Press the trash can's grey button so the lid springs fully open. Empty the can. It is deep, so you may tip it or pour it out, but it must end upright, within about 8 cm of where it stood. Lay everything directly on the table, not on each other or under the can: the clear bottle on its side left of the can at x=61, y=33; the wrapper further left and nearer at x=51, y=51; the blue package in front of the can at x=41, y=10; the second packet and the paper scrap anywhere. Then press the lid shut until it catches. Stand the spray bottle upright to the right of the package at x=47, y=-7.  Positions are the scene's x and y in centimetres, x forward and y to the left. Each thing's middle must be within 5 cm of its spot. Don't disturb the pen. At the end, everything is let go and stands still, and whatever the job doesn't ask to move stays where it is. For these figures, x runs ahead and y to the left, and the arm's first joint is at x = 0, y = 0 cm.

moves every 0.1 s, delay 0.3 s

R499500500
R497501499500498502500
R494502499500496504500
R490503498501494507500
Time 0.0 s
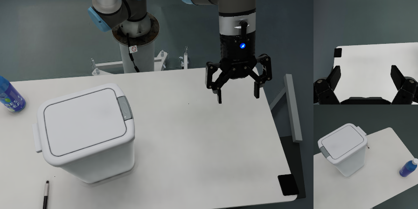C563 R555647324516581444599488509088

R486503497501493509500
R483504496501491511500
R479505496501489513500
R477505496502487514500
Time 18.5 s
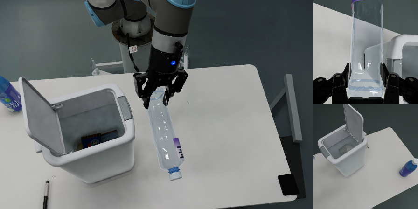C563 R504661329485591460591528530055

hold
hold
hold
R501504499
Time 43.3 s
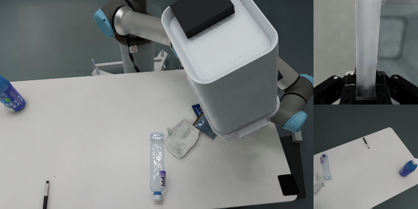C563 R572645349465407487587462532022

R486490504507500478490
R485489505507501479490
R484489505507500478490
R483488506507500479490
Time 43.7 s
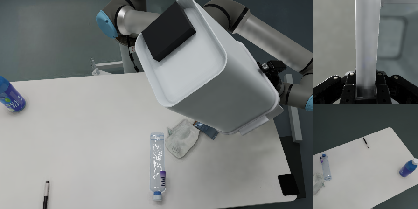C563 R568643350441422478573438526022

R483488506507500478490
R482488507507501479490
R481487507508501479490
R480486507508500479490
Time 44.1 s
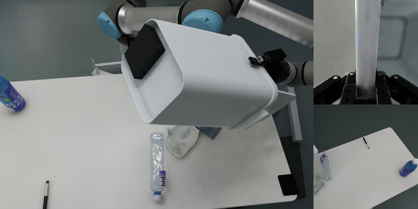C563 R562640352423443471553418519022

R481487506508500479490
R483489506507500478490
R485490506507501479490
R487492505507501478490
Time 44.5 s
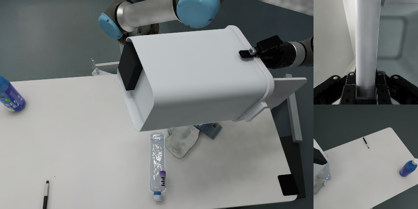C563 R555637353411469467529405510022

R488493505508500479490
R488493504508500478490
R488493504508500479490
R489494504507501479490
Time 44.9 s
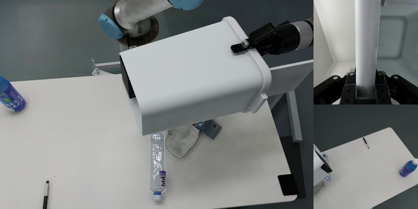C563 R551634355406494466506400502022

R489495504508500479490
R490495504508500478490
R490495503508500478490
R492497503507501478490
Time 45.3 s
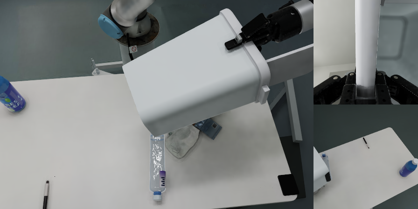C563 R547632356409526467476403491022

R494498502507500479490
R496498503508500478490
R496498502508500479490
R496498502508501478490
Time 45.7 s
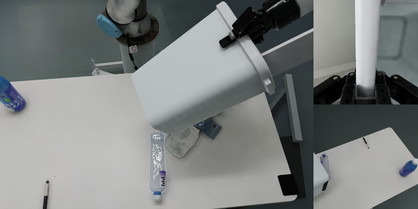C563 R545631357420553471450415482022

R496499502507500479490
R496498502507500478490
R496498503507500478490
R497498502505500486490
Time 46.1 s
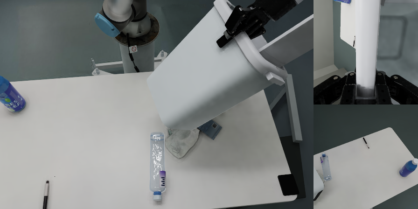C563 R544631357437575478430433474022

R498499502502500494490
hold
hold
hold
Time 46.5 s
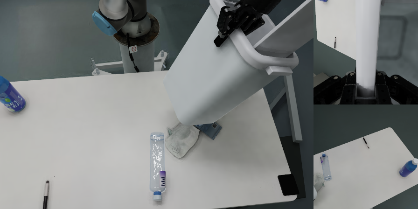C563 R543631358455588484417453470022

hold
R495501498500502498490
R483505491499509495490
R465512482498519491490
R446517473496529488490
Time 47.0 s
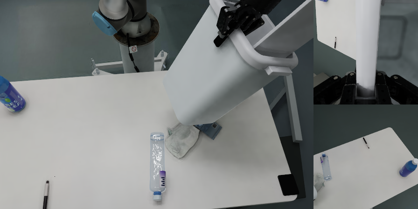C563 R543631358455588484417453470022

R430521469495536484490
R417523467493541482490
R405523468491545480490
R398522472490548480490
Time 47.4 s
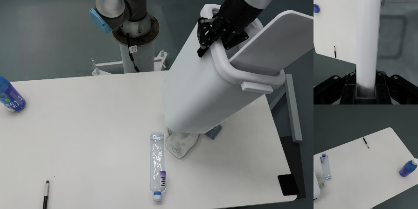C563 R533634352461592490409460488022

R393519478490549480490
R394517485490547481490
R398513493489543482490
R408510499489538484490
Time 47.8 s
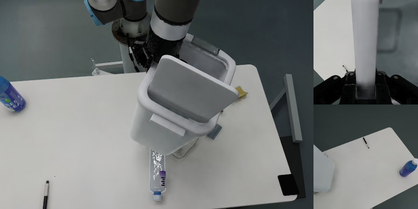C563 R496643339484599497413487548022

R422507504491532487490
R440504505493524490490
R462502505495515494490
R483500502497507497490
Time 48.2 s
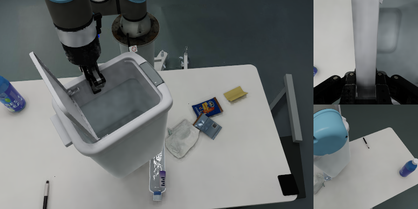C563 R461648336502599488449511586023

R496500500499502499476
R501499499500500499475
R501499499500500499475
R500499499500500500475
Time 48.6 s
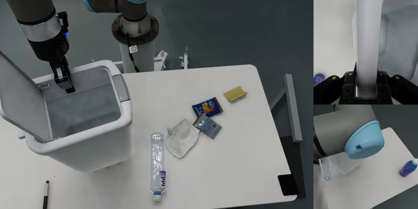C563 R448650337506598482467518592026

hold
hold
hold
hold
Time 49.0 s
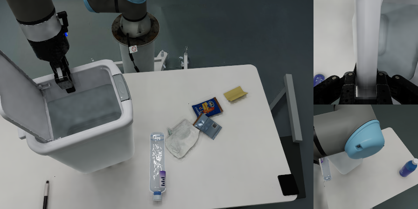C563 R448650337506598483467518593025

R501506498499500499490
R501522497497500499490
R500543497495500498490
R499554500494500499490
R499552503494500498490
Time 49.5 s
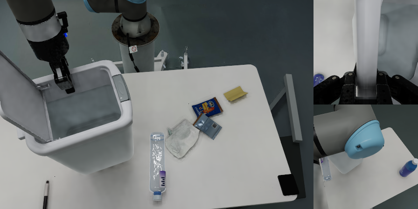C563 R448651336506598482467519592025

R500537504496500499490
R500517503
R500504501
hold
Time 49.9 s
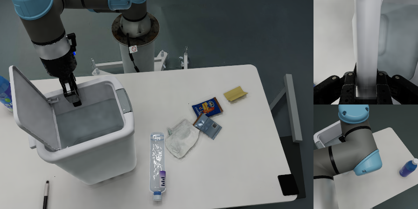C563 R448669336508597475467526591025

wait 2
R499501501
R499501501
R499502501
R499502501
R499503501
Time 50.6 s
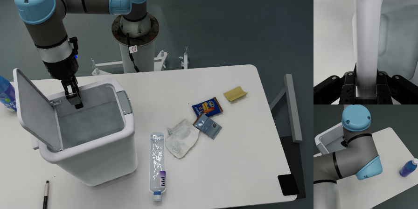C563 R448671336509596474467527591025

R499502501
R499503501
R499502501
R499503501
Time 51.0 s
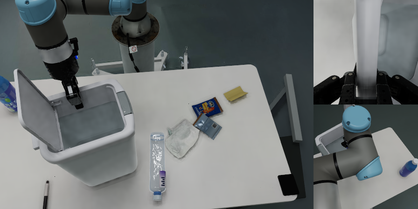C563 R448672337509596474467527591025

hold
R499502500
R499502500
R499503500
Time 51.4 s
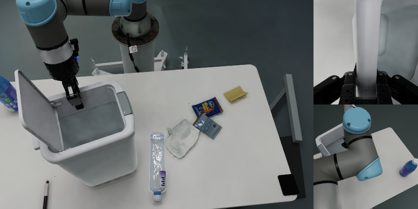C563 R448673337509596474467527591025

R499504501
R500503500
R500504500
R500503500
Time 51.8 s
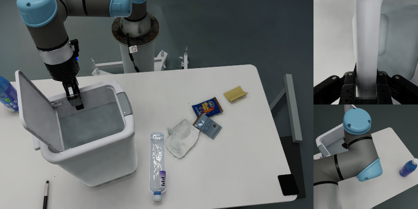C563 R448674337509596474467527590025

R500504500
R500504500
R500504500
R500505500
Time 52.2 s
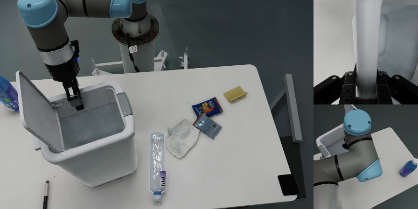C563 R448675337509596474467527590025

R500505500
R500505500
R500504500
R500504500
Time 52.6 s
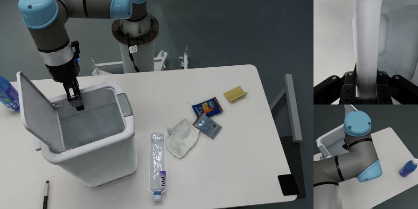C563 R448676337509596474467528590025

R500504500
R500505500
R500506500
R500500500
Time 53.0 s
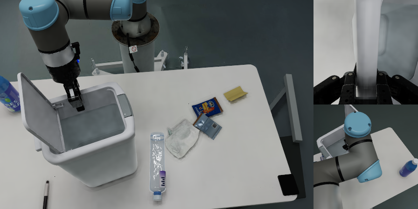C563 R448676337509596474467528590025

R500500500500500500490
hold
hold
hold
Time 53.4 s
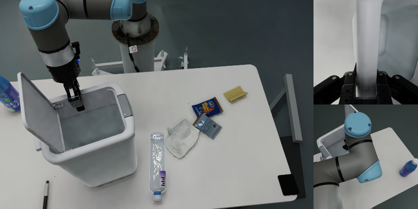C563 R448676337509596474467528590025

hold
R500500500500500500523
R500500500500500500523
R500500500500500500523
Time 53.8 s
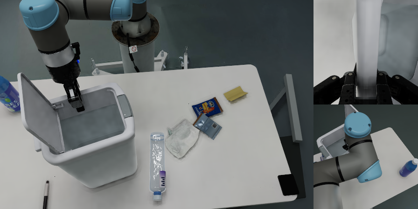C563 R448677336509596473467528590025

R500501501501500500516
R500502501
hold
hold
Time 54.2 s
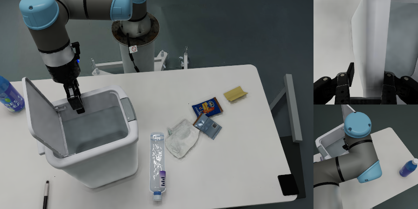C563 R448676336509596473467529590045

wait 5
R498485505
R497469509
R496454512
R496453513
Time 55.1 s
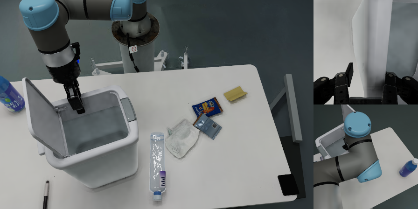C563 R448676337509596474467528590048

R510457512504499502512
R525462512509498503512
R540467510513497505526
R542470511514497505515
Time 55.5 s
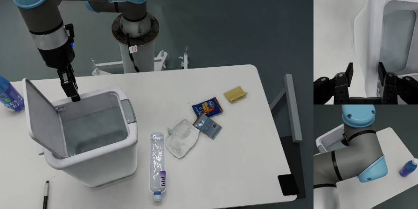C563 R447663341509596475467527591048

R544471510514497505527
R543470511515498504515
R528481506509499503513
R512491503504499501500
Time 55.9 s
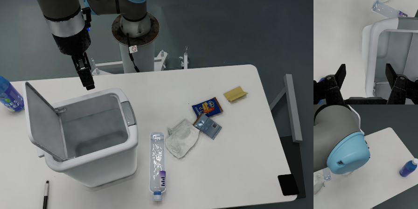C563 R460651345503599490463511592073

hold
hold
hold
hold
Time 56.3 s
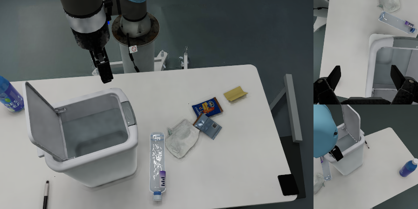C563 R469645347500600501461499592087

R505504497
R520518490
R543539481
R567562475
R586580476
R601595484
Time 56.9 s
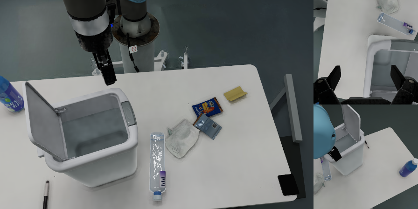C563 R473648346500600500461500592087

R610604498
R573570504
R572570515
R577578526
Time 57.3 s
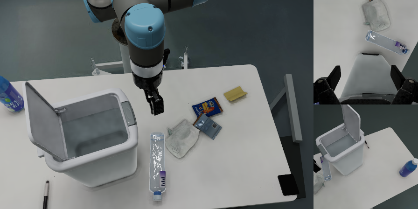C563 R499671339500600500461500592087

R569570525
R560566533
R557566540
R570585558
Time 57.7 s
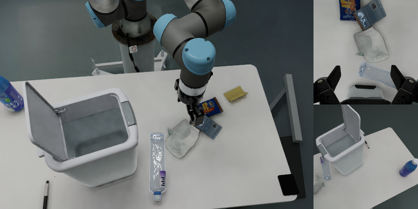C563 R533704346500600500461500592087

R552568553
R535551545
R520532529
R508515514
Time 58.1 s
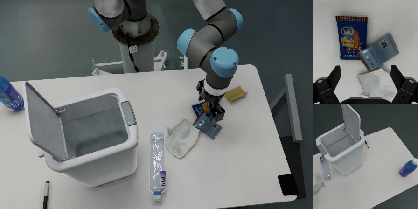C563 R554729361501600500461500592087

R502505504
hold
hold
hold
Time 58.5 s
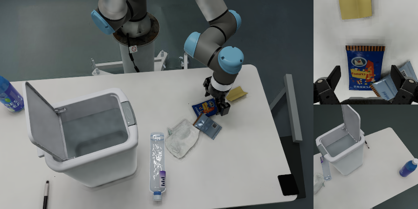C563 R561739371501600500461500592087

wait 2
R500506500
R500512500
R499517500500501501500
R499517500
R499515500
R500509500
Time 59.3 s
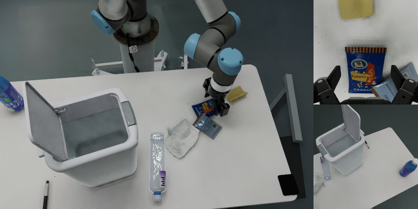C563 R561742371500600500461500592087

R500503500
hold
hold
R500500500500500500460
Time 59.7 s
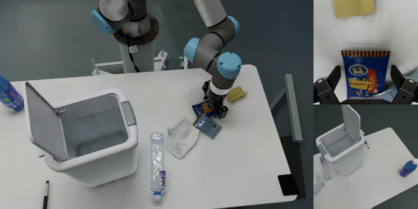C563 R560746371499600500462500592087

R500500500500500500460
R500500500500500500460
R500500500500500500460
R500500500500500500460
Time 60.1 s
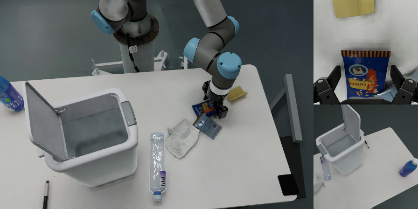C563 R560746371499600500462500592079

R500500500500500500460
R500500500500500500460
R500500500500500500460
hold
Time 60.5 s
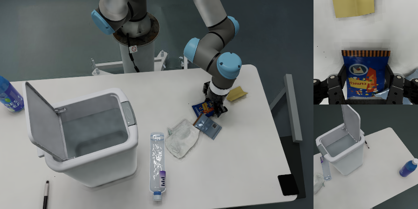C563 R560746371499600500462500592066

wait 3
R497498505
R494496509
R491494513
R492494512
R493494511
R494494510
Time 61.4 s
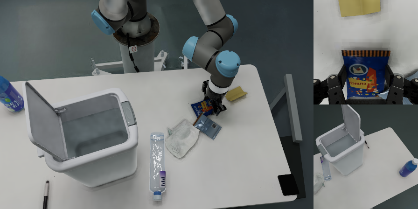C563 R559746373499600500462499592065

R496495507
R488484511
R480474514
R482476512
